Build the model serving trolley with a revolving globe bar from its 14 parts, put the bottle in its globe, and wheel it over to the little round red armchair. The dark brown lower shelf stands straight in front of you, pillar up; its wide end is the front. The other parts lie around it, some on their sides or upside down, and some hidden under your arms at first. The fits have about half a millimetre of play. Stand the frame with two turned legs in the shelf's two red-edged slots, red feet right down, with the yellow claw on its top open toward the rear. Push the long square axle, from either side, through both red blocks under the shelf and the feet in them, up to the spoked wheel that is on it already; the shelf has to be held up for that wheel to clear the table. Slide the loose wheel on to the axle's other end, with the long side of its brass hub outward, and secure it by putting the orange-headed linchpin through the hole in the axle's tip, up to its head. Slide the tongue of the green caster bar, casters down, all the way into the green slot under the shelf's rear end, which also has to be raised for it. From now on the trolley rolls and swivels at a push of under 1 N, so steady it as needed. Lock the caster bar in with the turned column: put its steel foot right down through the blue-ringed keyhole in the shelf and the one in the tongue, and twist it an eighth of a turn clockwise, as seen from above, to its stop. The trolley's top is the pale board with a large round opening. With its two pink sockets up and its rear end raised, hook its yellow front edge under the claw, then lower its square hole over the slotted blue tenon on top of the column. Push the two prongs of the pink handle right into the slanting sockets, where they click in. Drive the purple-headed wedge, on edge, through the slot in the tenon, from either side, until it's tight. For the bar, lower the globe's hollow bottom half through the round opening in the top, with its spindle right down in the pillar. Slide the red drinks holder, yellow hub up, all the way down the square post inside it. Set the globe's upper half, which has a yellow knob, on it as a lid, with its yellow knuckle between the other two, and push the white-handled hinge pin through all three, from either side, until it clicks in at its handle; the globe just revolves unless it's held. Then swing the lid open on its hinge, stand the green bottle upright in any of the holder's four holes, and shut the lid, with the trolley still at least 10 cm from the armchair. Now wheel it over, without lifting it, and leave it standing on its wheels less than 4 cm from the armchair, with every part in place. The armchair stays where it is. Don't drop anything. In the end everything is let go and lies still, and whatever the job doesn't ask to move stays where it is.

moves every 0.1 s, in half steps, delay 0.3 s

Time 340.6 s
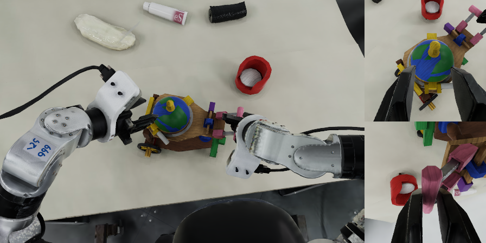C568 R530636306491586551404479518013e577585270 L486618306563559551563500422036e439605250

R536502522500484498500
R543502525500482498500
R545502527500482498500
R547502530500480498500
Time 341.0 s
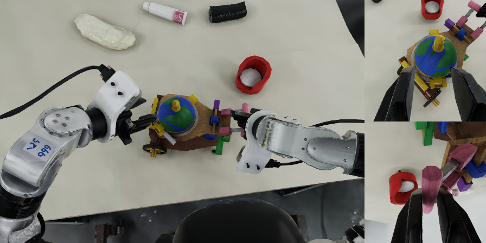C568 R534636309487585551403479512013e581585267 L486618306563559551563500422036e439605250

R547502530498480498500
R547502530498482498500
R545504527498484498500
R545504525498486500500
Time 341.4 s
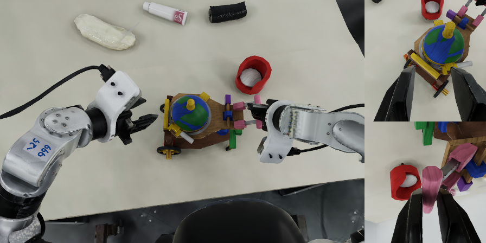C568 R540636314482585550402479502013e584586263 L486618306563559551563500422036e439605250

R545502525498486500500
R545502525498486498500
R545502525498488498500
R543502525498488498500
